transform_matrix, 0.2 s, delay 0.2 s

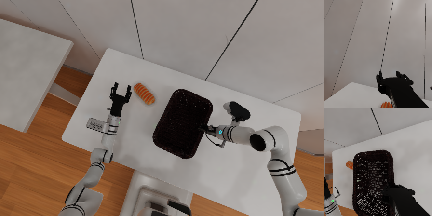R 427 -48 137, 7 35 -93, -9 -93 -36, 11. L 481 362 182, 98 8 19, 4 -98 21, 62. Camera 286 100 889, 22 8 -97, 34 -94 0
right matrix: 0.993 -0.091 0.070 0.427 -0.110 -0.929 0.355 -0.048 0.033 -0.360 -0.932 0.137; gripper: 0.011
left matrix: -0.206 0.041 0.978 0.481 0.192 -0.978 0.082 0.362 0.959 0.205 0.194 0.182; gripper: 0.062

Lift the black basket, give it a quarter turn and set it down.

right matrix: 0.943 -0.298 0.148 0.423 -0.331 -0.883 0.334 -0.047 0.032 -0.364 -0.931 0.138; gripper: 0.000
